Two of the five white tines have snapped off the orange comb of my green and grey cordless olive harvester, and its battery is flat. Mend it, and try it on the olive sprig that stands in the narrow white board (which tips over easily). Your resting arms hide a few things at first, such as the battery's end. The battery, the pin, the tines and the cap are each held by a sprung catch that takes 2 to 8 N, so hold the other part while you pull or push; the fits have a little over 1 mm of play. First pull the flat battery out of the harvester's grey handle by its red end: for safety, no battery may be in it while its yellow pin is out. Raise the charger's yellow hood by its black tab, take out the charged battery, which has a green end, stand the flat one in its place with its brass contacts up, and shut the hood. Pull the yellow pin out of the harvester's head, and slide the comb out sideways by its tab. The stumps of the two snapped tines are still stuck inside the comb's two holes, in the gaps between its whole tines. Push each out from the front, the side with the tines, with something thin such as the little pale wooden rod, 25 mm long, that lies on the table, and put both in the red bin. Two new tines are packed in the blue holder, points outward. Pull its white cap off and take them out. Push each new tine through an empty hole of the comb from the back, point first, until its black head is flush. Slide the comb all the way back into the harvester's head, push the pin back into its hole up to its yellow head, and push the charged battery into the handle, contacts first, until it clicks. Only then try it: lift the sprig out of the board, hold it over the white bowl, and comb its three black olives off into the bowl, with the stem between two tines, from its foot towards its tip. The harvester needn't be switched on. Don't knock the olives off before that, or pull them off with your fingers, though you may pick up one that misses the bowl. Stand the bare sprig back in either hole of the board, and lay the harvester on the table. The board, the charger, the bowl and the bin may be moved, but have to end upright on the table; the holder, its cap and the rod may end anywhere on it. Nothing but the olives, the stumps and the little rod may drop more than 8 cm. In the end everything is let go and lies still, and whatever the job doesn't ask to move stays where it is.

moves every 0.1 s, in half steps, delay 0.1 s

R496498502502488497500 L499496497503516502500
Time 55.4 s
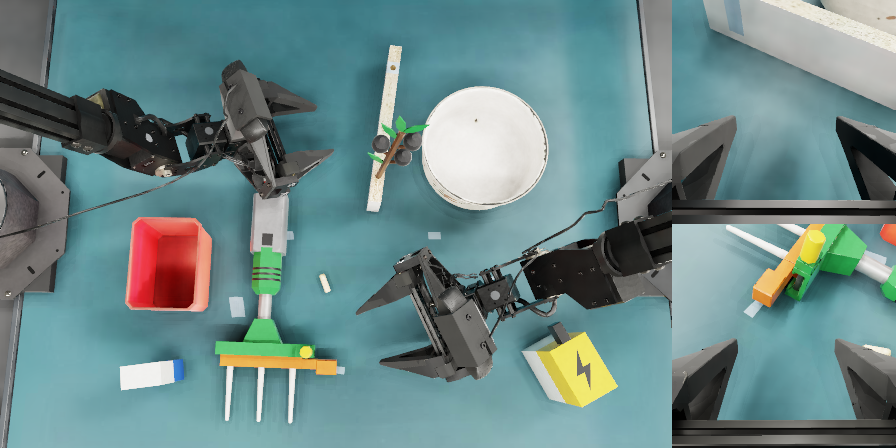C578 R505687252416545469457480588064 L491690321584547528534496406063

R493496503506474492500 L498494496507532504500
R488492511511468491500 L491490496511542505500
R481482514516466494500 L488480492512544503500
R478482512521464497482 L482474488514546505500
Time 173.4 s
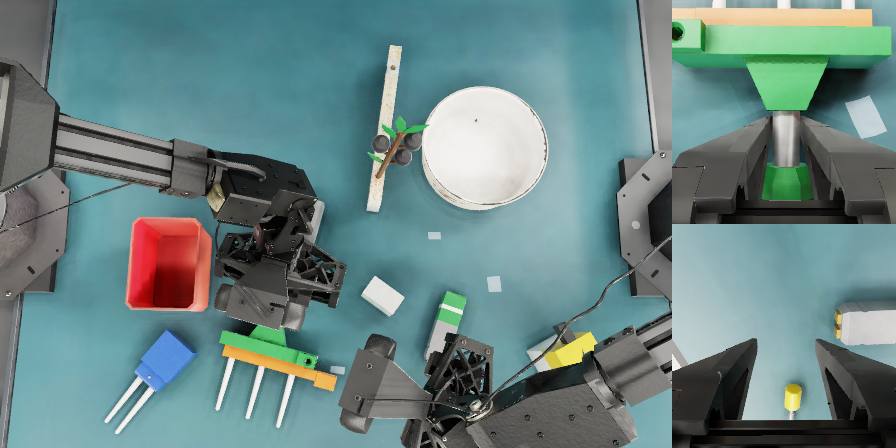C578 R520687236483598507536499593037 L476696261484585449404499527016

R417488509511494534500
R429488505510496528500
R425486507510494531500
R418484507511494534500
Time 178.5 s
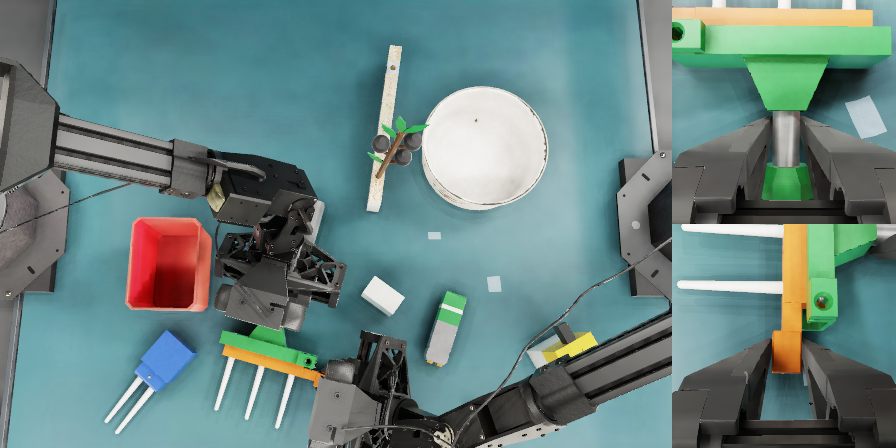C578 R490695240436574521525494597018 L476696261484585449404499527016

R534498492
R556496482
R572498479
R582496476
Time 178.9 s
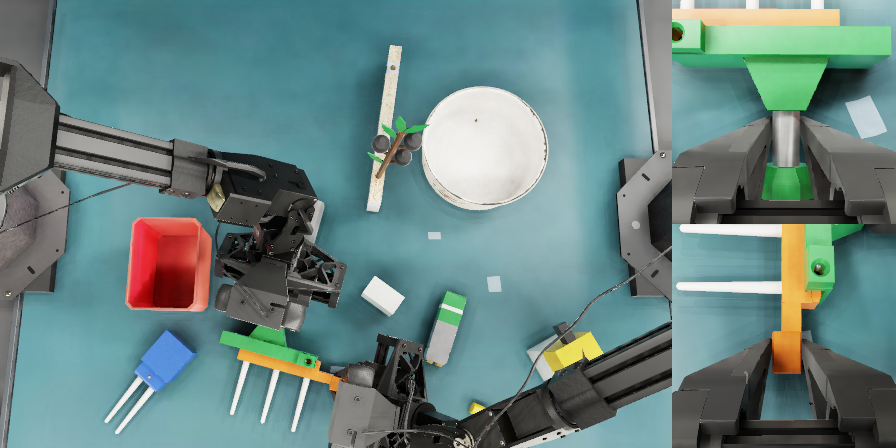C578 R500695238436574521526495597018 L476696261485585449404499527016

R583494477
R584492472
R586492473
R582492476
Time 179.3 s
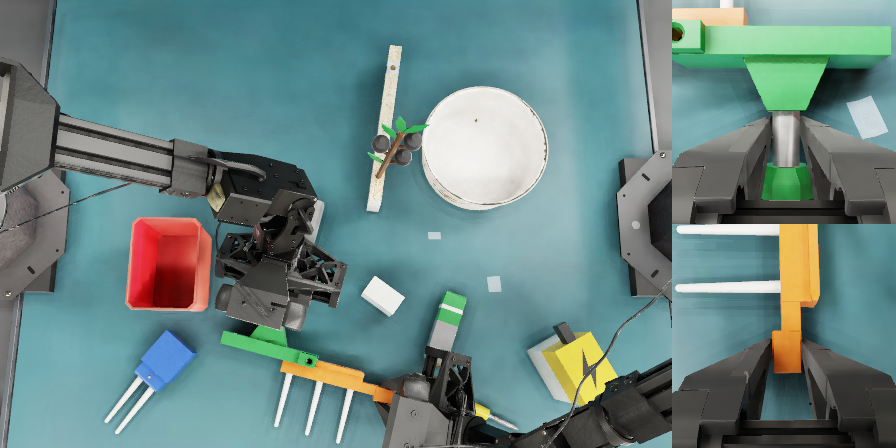C578 R513696235437575521526495596018 L476696261485585449404499527016

R582490476
R553490483 L497502501502500501532
R524492492 L497500501500500500532
R504492501 L500500500500500500522
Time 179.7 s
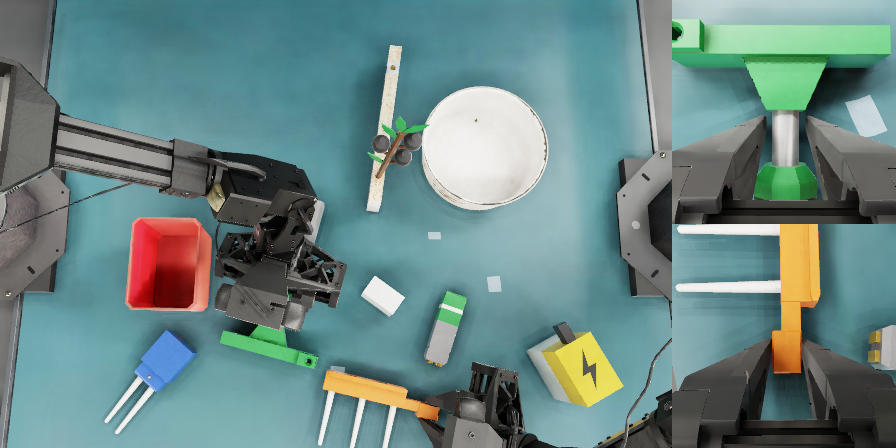C578 R523695230436574520523494597018 L476696261484585450404499527042

R498492506
R497492508
R497494508
R498494506
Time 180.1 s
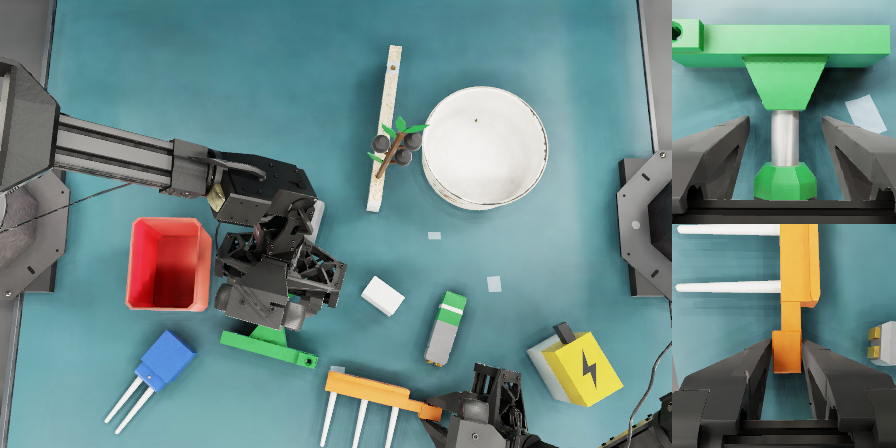C578 R523695231436574520524495597018 L476696261484585450404499527046

R497498505
R498498503
L500470500
L500440500
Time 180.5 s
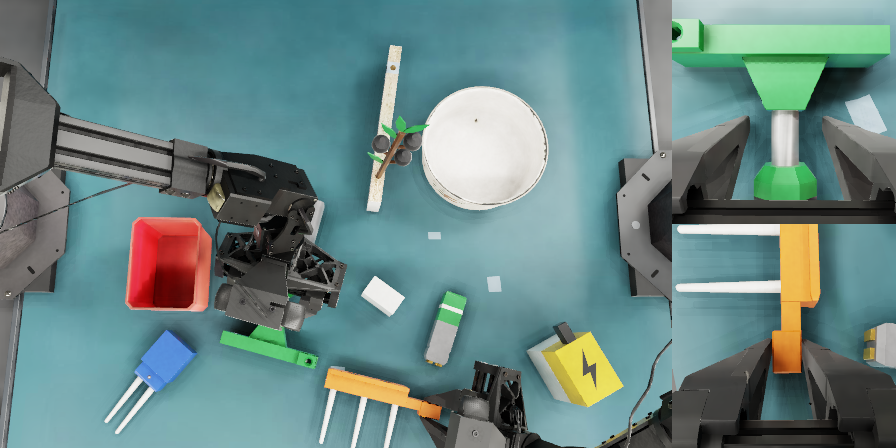C578 R523694231436574520525495597018 L475696261483585449404498528046

L488424485502504494500
L480420469503506488500
L474436463505508489500
L458454455504510493500
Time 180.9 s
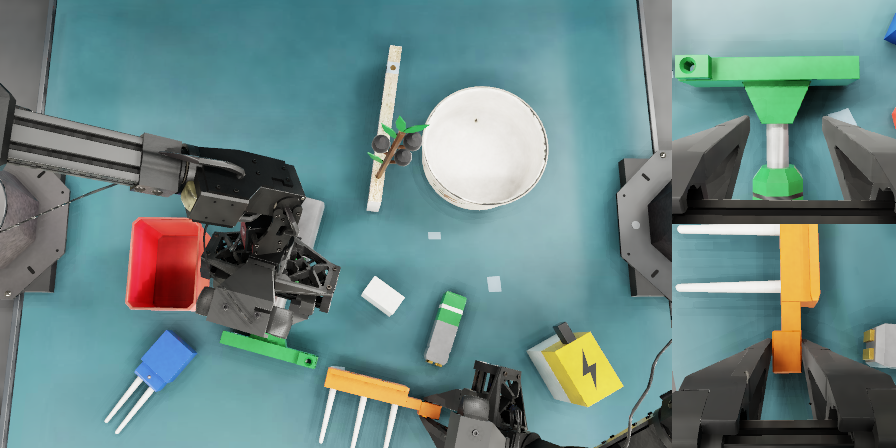C578 R523694231436574520525495597018 L473684257486586451405501530046

L445464453502512497500
L439468454501512498500
L434478455500510500472
L428486461501508503472
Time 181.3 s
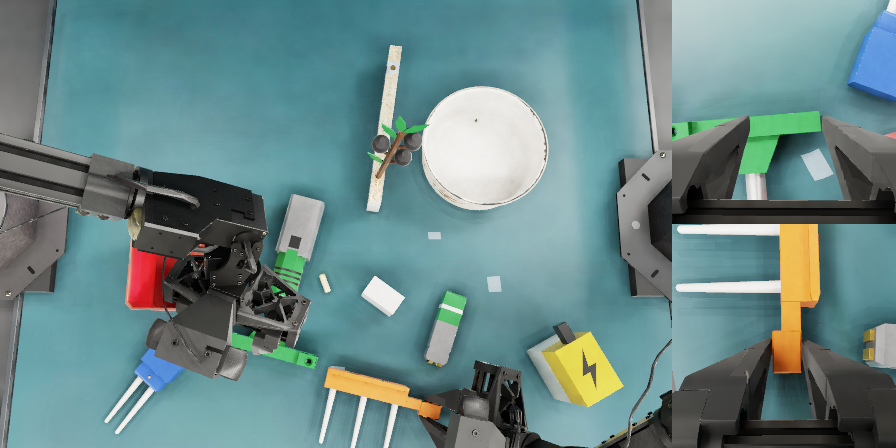C578 R523694231436574520525495597018 L463679250482586453407501537035

L425492461499508504484
L424502463501512503500
L423510467502514501500
L424514470502514501500
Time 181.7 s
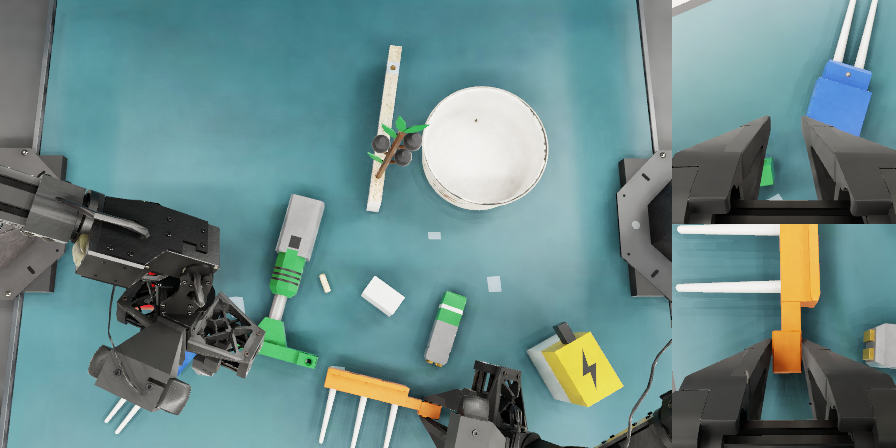C578 R523694231436574520525495597018 L449679244477586455410499543019

L424524473506516499500
L430530475506520499500
L440532479507520497500
L454526486507516497500
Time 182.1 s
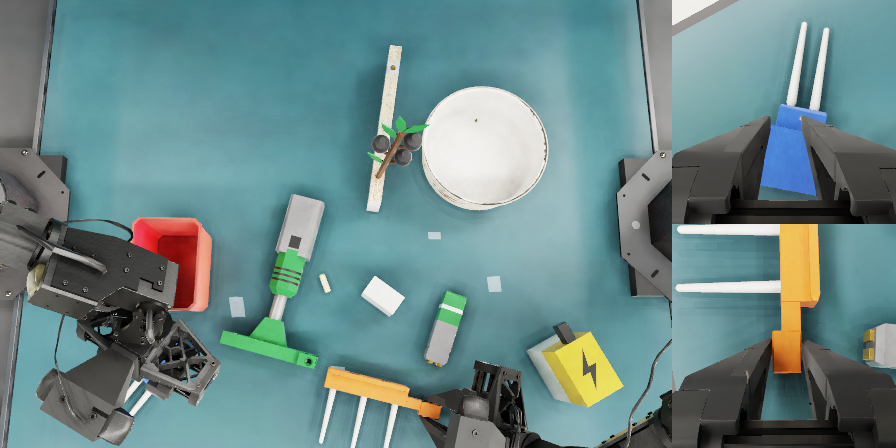C578 R523694231436574520525495597018 L437684239473587460415497552019

L466526489507514497500
L474526492508514496500
L479526495506512494500
L481524497505510496500
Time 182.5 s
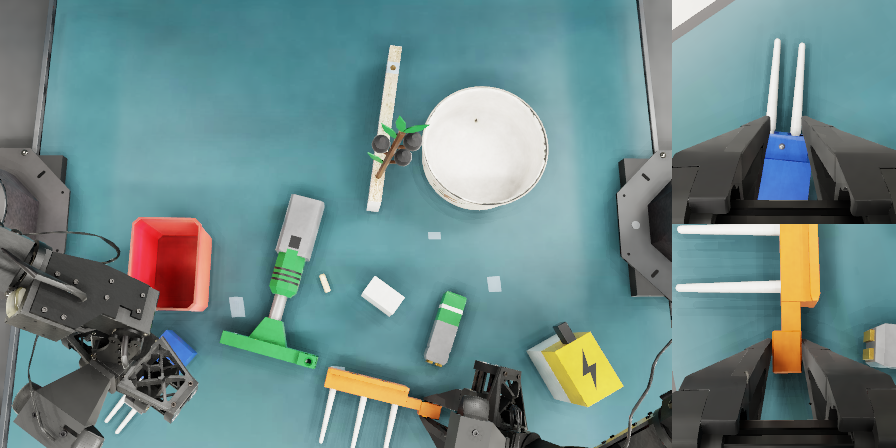C578 R523694231436574520525495597018 L433687237472590465419498559019

L485522497506508499500
L485522497506508499500
L486524500506508499500
L486524500506508499500
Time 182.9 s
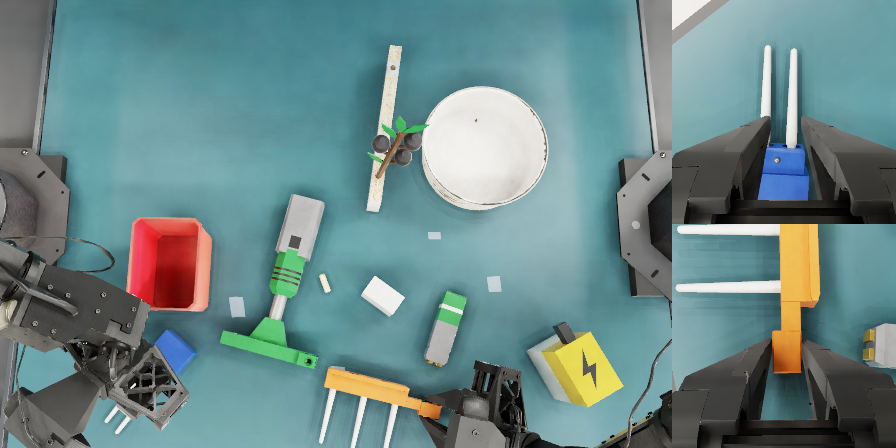C578 R523694231436574520525495597018 L431689236473591468422499562019

L486522500506506499500
L488516499504504501500
L492514502
L493512503
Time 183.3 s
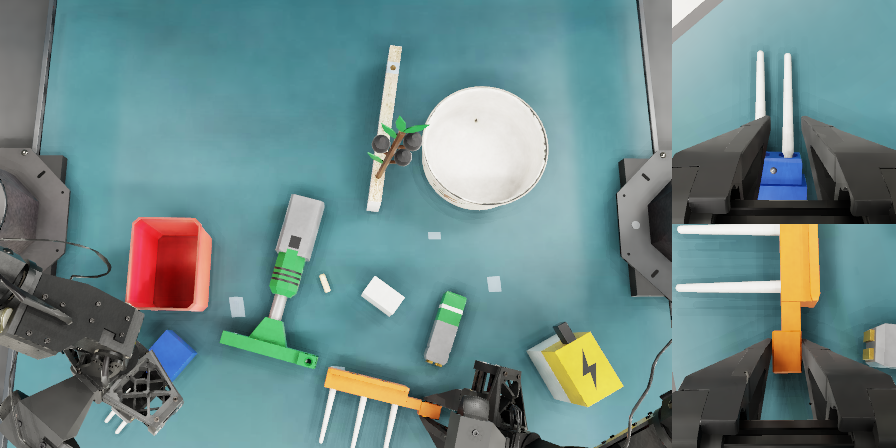C578 R523694231436574520525495597018 L430691236473591469423499564019

L495510504
L496510502
L496510502
L496508502
L497504501
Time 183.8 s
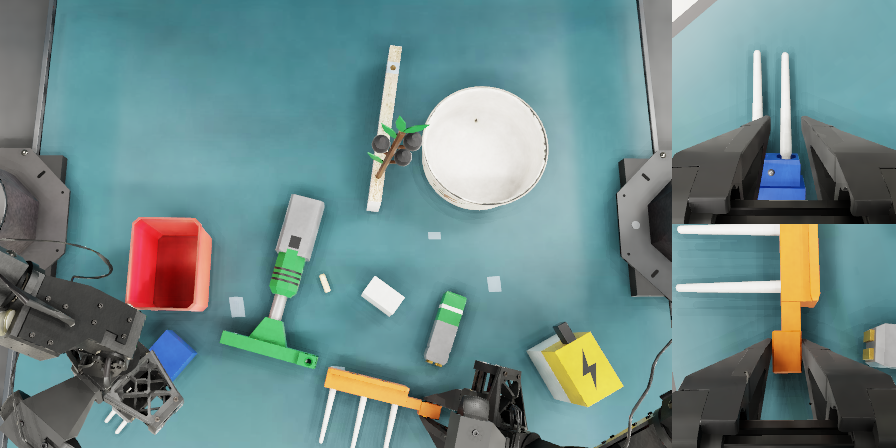C578 R523694231436574520525495597018 L430692236473592470423498564019

hold
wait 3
L501518498
L501536496500496500500
L501532496
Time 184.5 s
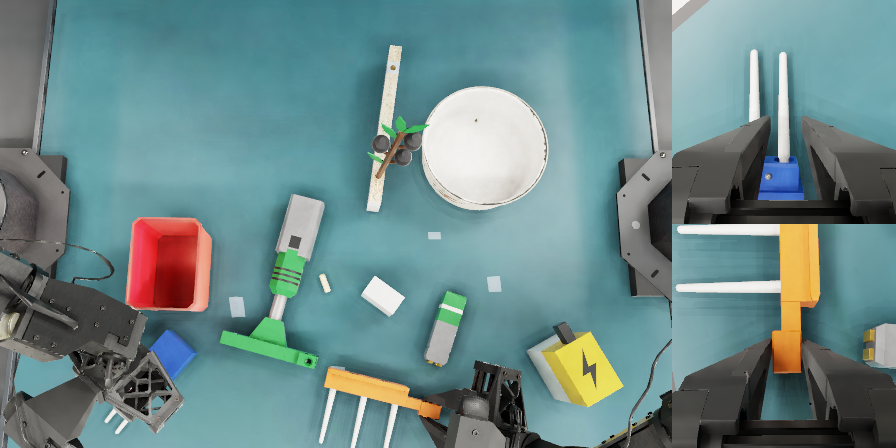C578 R523694231436574520525495597018 L429695236473592471423497563019

L501520496
L501510498
L499508497
L498504499
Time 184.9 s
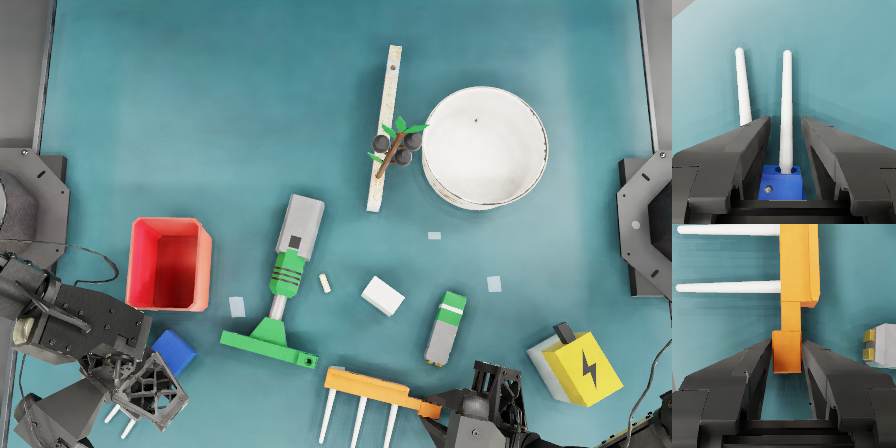C578 R523694231436574520525495597018 L429698236473592471422497562019

hold
hold
hold
L500500500498502499495
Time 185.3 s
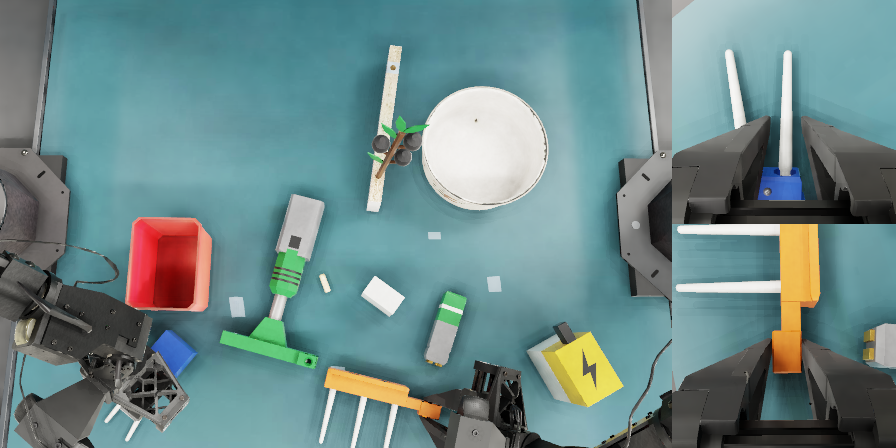C578 R523694231436574520525495597018 L429698236473592470422497563019

L500500500500502500495
hold
hold
hold
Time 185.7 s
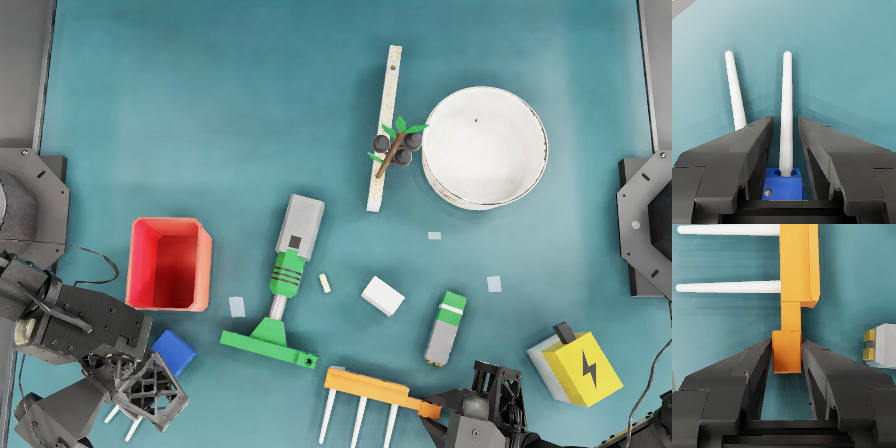C578 R523694231436574520525495597018 L429698236473592470422497563015

hold
L502500501500500500485
L500500500500500500485
hold
hold
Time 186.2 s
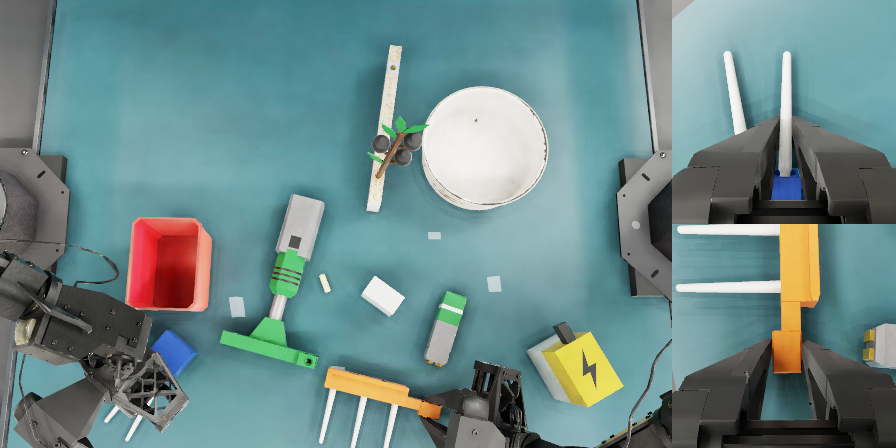C578 R523694231436574520525495597018 L429698236473592470423497563005

hold
R500486500 L501496498495500504496
R500472500 L499494497489500509496
R504454491491490503490 L501492496485498512496
R506444480480478508490 L504490498484496513496
R504442483473470511490 L496492485490496508496
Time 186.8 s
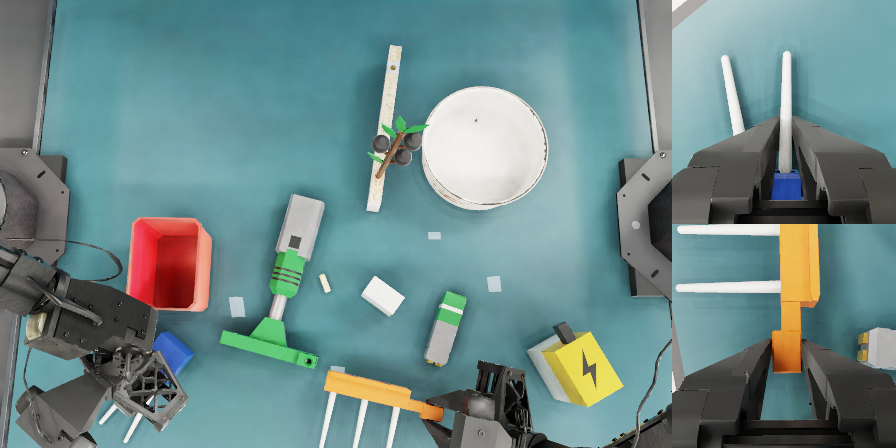C578 R523686229432573509517503599018 L428697235466587464423497564005

R500444493472468510490 L484496477495498504496
R483448515470470509490 L476496467
R465448530468472508490 L471498464
R451458540472476505490 L478498478
